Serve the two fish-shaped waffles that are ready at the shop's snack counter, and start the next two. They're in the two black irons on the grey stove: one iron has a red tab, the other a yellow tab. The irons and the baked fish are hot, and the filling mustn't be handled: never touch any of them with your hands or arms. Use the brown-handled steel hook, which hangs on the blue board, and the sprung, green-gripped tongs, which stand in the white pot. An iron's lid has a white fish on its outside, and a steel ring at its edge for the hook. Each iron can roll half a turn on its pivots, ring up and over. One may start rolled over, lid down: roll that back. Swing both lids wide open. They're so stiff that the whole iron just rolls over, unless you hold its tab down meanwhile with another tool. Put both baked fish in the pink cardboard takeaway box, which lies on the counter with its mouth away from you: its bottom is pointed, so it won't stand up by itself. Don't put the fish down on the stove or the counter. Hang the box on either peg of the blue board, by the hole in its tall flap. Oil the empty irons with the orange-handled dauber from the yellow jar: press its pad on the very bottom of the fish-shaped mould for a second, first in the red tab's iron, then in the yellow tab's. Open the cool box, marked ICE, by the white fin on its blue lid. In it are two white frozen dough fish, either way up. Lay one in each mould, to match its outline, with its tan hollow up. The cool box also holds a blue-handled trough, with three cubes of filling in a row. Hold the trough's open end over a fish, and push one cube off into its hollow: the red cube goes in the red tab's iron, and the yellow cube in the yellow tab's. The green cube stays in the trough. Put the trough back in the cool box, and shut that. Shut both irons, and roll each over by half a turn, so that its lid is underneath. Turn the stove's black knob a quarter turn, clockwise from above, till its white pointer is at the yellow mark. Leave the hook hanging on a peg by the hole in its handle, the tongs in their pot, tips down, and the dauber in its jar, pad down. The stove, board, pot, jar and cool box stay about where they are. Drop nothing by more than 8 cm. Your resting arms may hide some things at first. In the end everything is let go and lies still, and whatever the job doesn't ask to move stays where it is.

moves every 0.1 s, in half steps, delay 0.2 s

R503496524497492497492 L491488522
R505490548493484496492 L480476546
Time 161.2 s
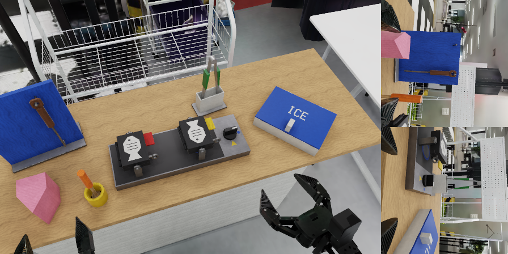C556 R549667328457515589590502544095e612640195 L427649295465496594594495535095e470643153

R511474582492478491479e573524611 L468454572e424530557
R508472597489472490482e579522644 L461446586e410532574
R494464606489480488480 L465446598497500501491
R480468605487490489487 L469456601494500498491
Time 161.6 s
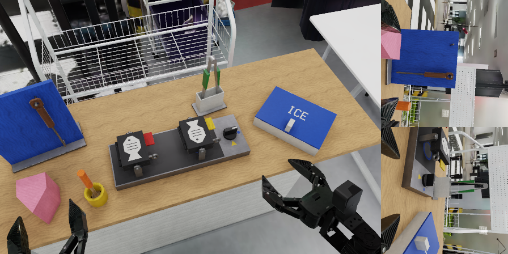C556 R550665341443525578581502558078e618644211 L421643308465496594594495535095e461648163

R450468593489500490492 L479470609481498494460
R437468589489510490500 L484486611465494491460
R418470576486512491500 L498478596456494486460
R419468579488514492500 L499470578453492482478
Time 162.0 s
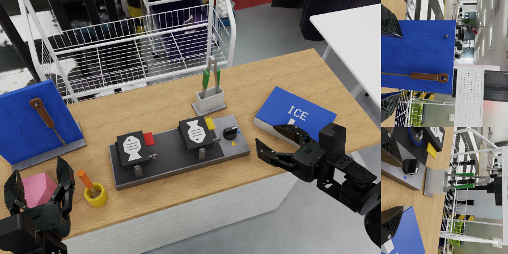C556 R542661360446538575582502557065e615649240 L416640329463514592592496538063e450652190

R417468578488512492500 L498470565451492482490e500454734
R418472576486512491500 L499468561451494482500e509420728
R423472573486514491500 L492470548466494487500
R426476570488514492500 L495484534476496490500
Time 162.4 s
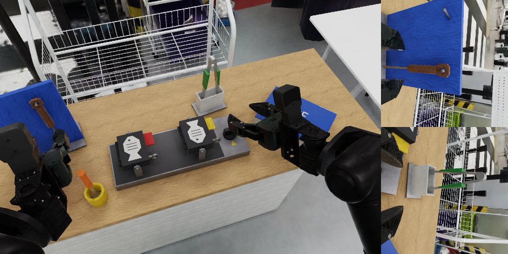C556 R527657375458549576588501548065e595650264 L416637342462550578590499544042e446647227

R444480553492510493500e439452575 L495502515485498495500e464462526
R460488537491506495500e470458558 L496502505
R488498523495504496500 L498504499
R491498508 Le492500493
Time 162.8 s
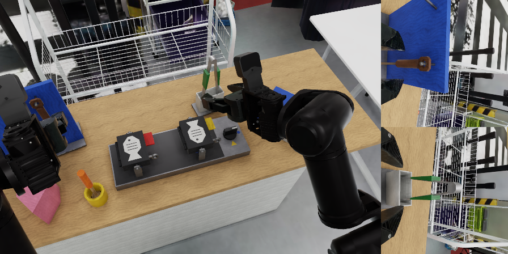C556 R516653385465556575591500542065e579644279 L416635346463559572589500546042e443637243

Le492500493
hold
hold
hold
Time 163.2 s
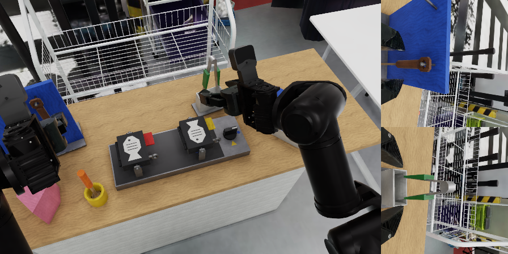C556 R515653387467558575591500541065e577641282 L416635346463559572589500546042e441637242

hold
R494510513 L492512510
R487520525 L487520521
R493520521 L491518516e463490479
R494516517e526486517 L496514513e461488479
R496512520e531484521 L489516513
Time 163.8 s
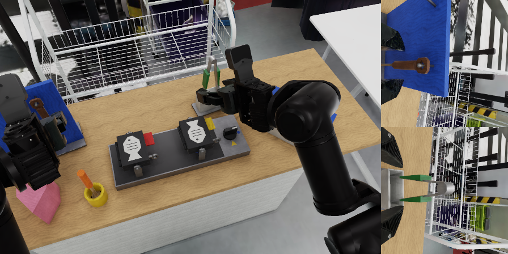C556 R513655391466558575591500541065e578640284 L414637349464559572589499546042e438636241

R502516520 L495514515
R496512511 L494508511
R497510509 L497506509e474486489
R498508512e515490511 L494506511e472484489
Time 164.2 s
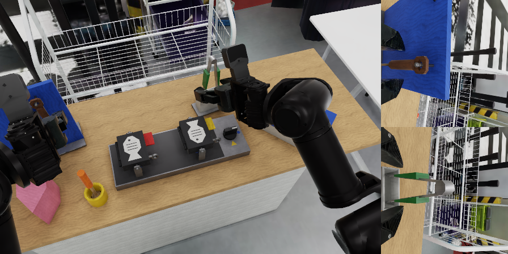C556 R512658394466558575591501541065e581637287 L413640351463560571589500546042e433634239

R498510512e519488513 L492508510
R502510513 L496508511
R497508509 L495504509
R498504506500498500460 L499502504500500500460
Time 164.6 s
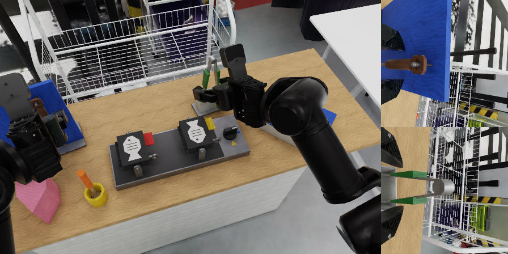C556 R511659396466557575591500541065e583636288 L412641353463560571589500546042e431632238

R501502503500498500460 L499498502500500500460
R504500501501500498463 L499498502500500500468
R502500501500500500481 L500498500502500501485
R501502498500500500492 L502498501502502501485
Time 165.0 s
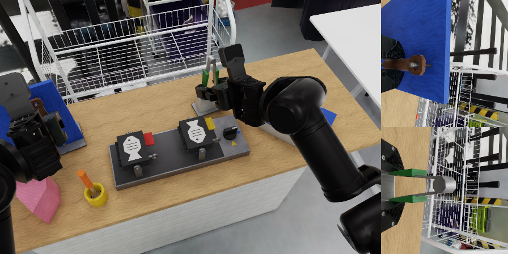C556 R511659397466557575591500541029e583635289 L411642354463560571589500546017e430632238

L502498501500502500485
hold
hold
hold
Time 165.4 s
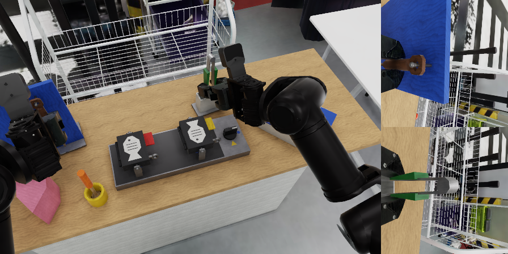C556 R511659397466557575591500541023e584635289 L411642354463560572589500545017e430632237

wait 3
Re523488512
Re547472524
R503502503e553460530
R503502503e547456530
R503504503
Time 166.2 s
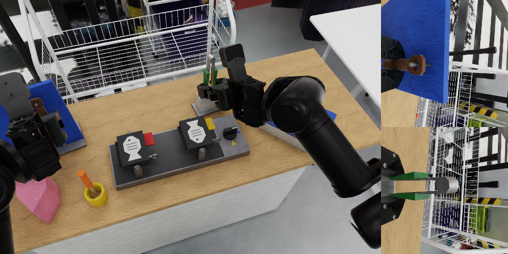C556 R510659396465557574591502541023e588632291 L412642354464560572589500545017e430632238

R503502503
hold
hold
hold
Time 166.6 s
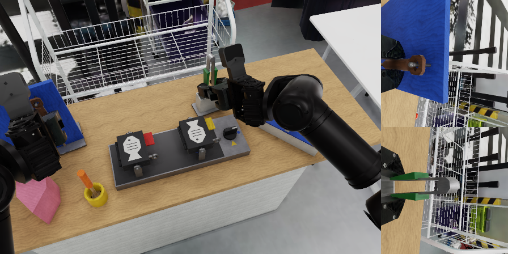C556 R511659397466557575591501541023e593627295 L412642354464560572589500545017e430632238

R502478501501500498487 L506494489
R502454501500500500487 L509488478
R499426502501500503488 L515488467
R499414504 L519488462
R496432505 L514492471e490506478
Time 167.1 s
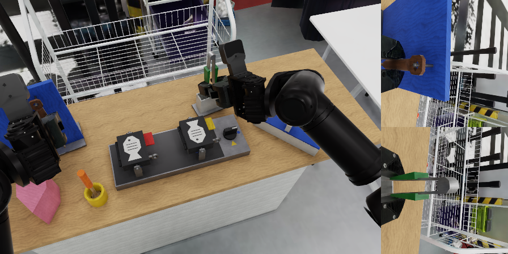C556 R511654396467559574591500541023e593625296 L413640350464560571589500545017e430633236

R490448499 L521490475e486502479
R487456489501500504490 L527488471500502500490
R472464476500498513490 L553484480503508499490
R464476463498498518490 L561480487503510499490
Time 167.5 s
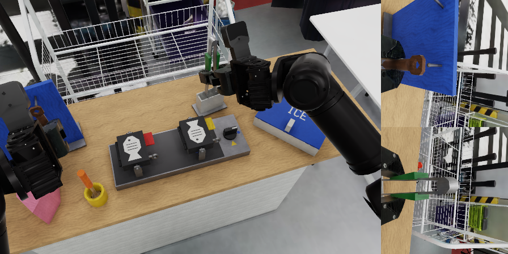C556 R510644395466558574591501541023e592623298 L419637344465560572590499544017e430635233

R468490464497498514490 L555484493503510499490e491494495
R463488460499496516490 L553484492503508499490e482490492
R455484451499496521490 L558478490503508499490
R449488443497496522490 L570476492503512499490
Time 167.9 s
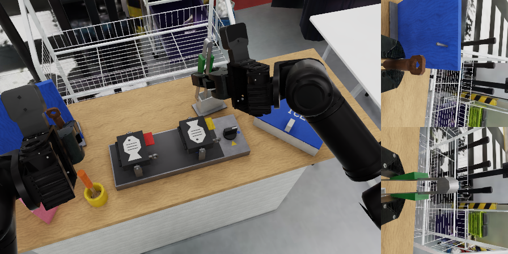C556 R504641388459555573590511542023e591627295 L429634341470559575592497539017e430636233

R463488460497498516490 L548482495503508499490
R465488461499498516490 L548486495503508499490e480484496
R459486453498498520490 L561486493501508496490e474480496
R450490441496496524490 L571482490503510499490
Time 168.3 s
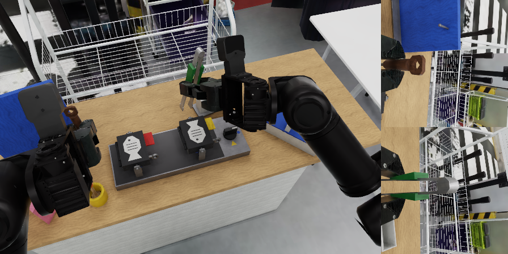C556 R496640379451551571587523544023e590633290 L441630340476558577594495533017e430635233

R466488461499498516490 L551488492502508501490
R473494468498498512490e505514485 L551494492501506498490e485486499
R471496467499498515490e508514484 L563496489501506498490e481480500
R463506458499496516490 L574496487502508501490
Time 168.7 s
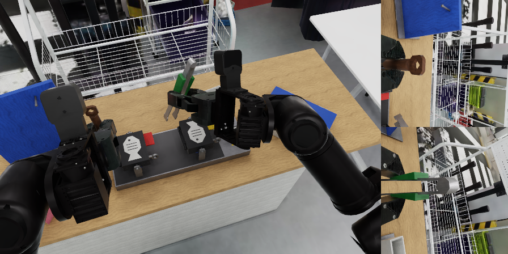C556 R488639370444547569583534544023e589639285 L452627338481558579596493528017e427632234

R476504471499498510490 L551498492502506501490
R479508474499498510490 L547500490500506500490
R480510479499500510490 L554502490501504498490e477470505
R481518475497498508490e511508487 L554502489
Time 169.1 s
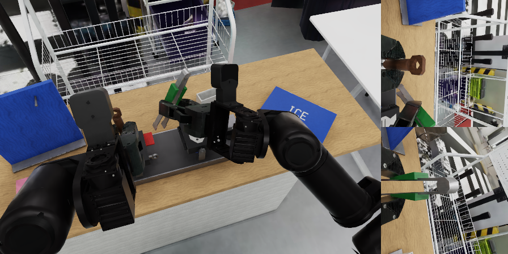C556 R483640364439542567579542545023e590641282 L464627337484558580597492524017e425629235

R487504487e513498500 L539514490502506501490
R497498497 L525522494
R497492501 L517526493
R499492502 L514524496499502497490e489492490
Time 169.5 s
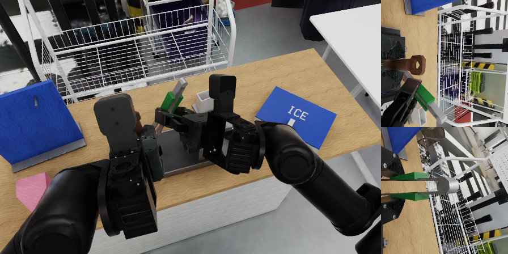C556 R481644361438542566577544545023e591643280 L472628335487557581597492522017e422625236

R499492502 L507522498e481486487
R499492502 L499516497502502501490
R499492502 L503516497
R499492502e510492509 L501518496
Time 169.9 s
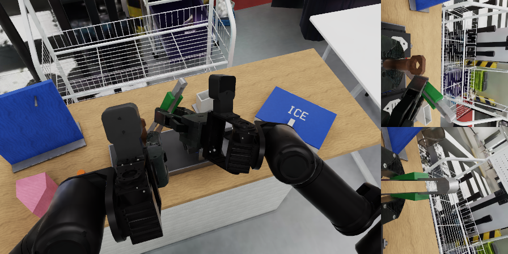C556 R481644361437542566577544545023e591642280 L474632335488556582598491520017e420625234

R499494502e511492510 L501518498e488490492
L501514498e485486493
L498506499
hold
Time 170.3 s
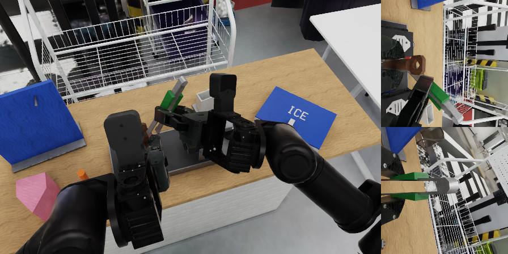C556 R480643361437541566577545546023e592642281 L474635334489556582598491520017e419624232

hold
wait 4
R498510499 L499500508498502499490
R498520499 L496498518
R498524499 L494498525
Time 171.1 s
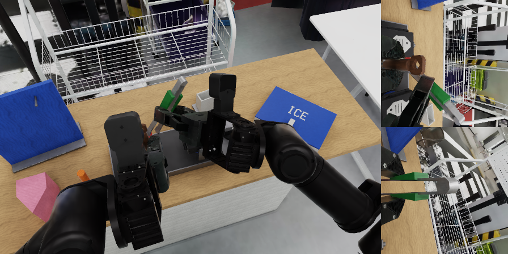C556 R480643361437541566577545546023e592642281 L474636335489557582598491519017e419623232

R500520500 L495500528
R500510500 L494482517e493474515
R501506498 L494462504e487464515
R501504498 L484440499
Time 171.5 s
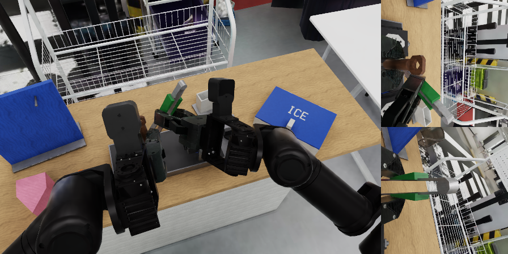C556 R480646361437541566577545545023e592642280 L473635339490558581598491519017e418620234

R501504498 L474430496
R501504498 L475444498
R501504498e506494506 L466452495
R501504498e508494507 L456454487e464448475
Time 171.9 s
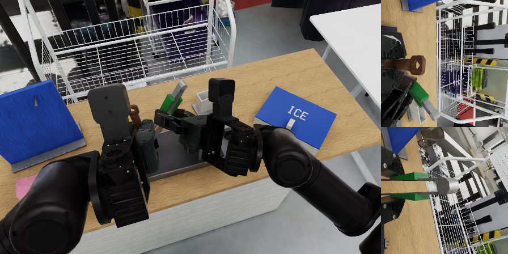C556 R480646361437541566577545545023e593642280 L470623338490557581598490519017e414613235

L458454492e466448476
R500504500 L449464489
L442476483
R500504500 L445476488
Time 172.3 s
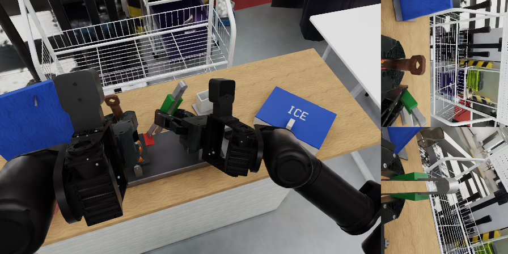C556 R480646361437540566577545546023e593642281 L463617336491558581598490518017e409605231

R501504498 L446490486
R501504498 L437498481e472472438
R500504500 L441502482e478474446
R500504500 L450512486
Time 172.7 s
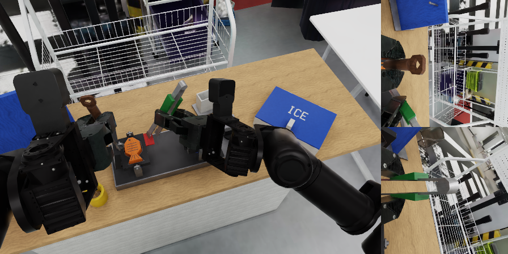C556 R480646361437540566577545546023e593642281 L451614332491557582598490518017e404601222

R501504498 L454520485
R501504498 L460518487
R501504498 L472518491
R501504498 L475520492
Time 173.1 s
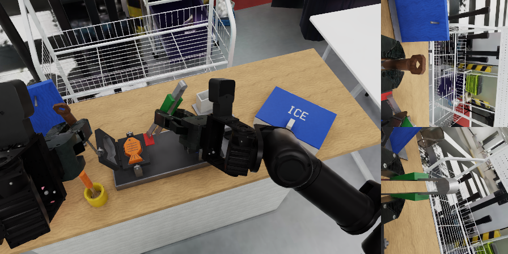C556 R480646361437540566577545546023e593642281 L442616330490557582598490519017e401597212

R501504498 L479516493
R501504498 L496506494
R500504500 L504498495
L506498489
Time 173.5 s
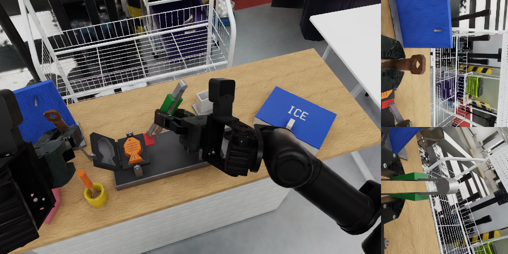C556 R480646361437540566577545546023e593642281 L439618329490557582598491519017e401596208

L507496485
L505498485
L503500486
L503502484
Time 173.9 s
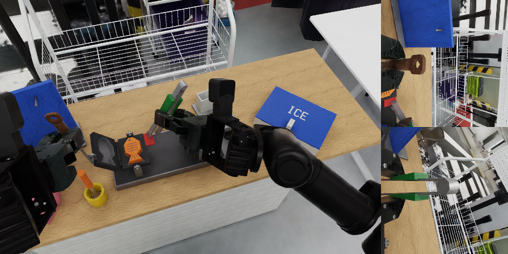C556 R480646361437540566577545546023e593642281 L440618327490557582598491519017e400596207

L503500484
L503500484
L503500491
L504500495
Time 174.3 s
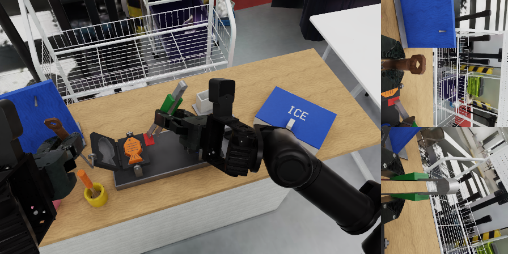C556 R480646361437540566577545546023e593642281 L441617323489557582598491519017e400595205

hold
hold
hold
hold
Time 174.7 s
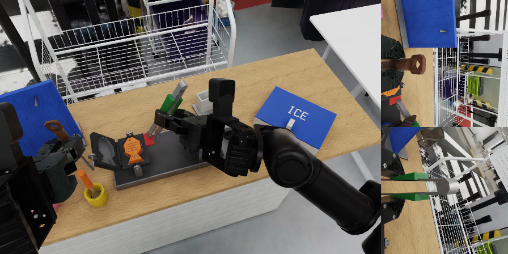C556 R480646361437540566577545546023e593642281 L441617323490557582598491519017e400595206

R500500500 L525500508500502500490
R500498500 L549500516
R500496500 L571502521499504496490
R500494500 L573502522
R500492500 L573504522
R500492500 L544502513
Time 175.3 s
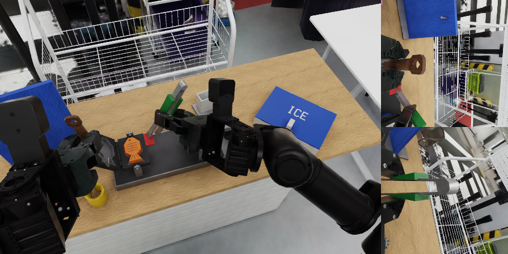C556 R480646361437541566577545545023e593641281 L453618326491557581598490518017e402600214

R499482502 L546508509
R499472502 L557514513501500498490
R499462504 L578522511
R498466506 L546514507
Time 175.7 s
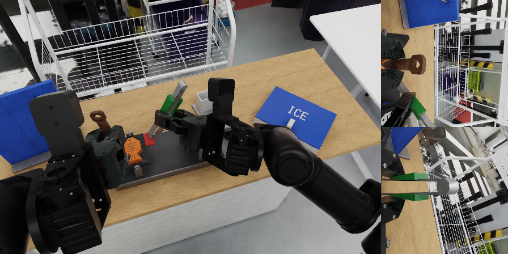C556 R481646361438542566578544545023e593641282 L463619329492557582598489518017e406604224

R504462506 L549516506501502498490e514504528
R509458505 L558520509e522508537
R513448511 L576528506501504498490
R508460507 L547516503
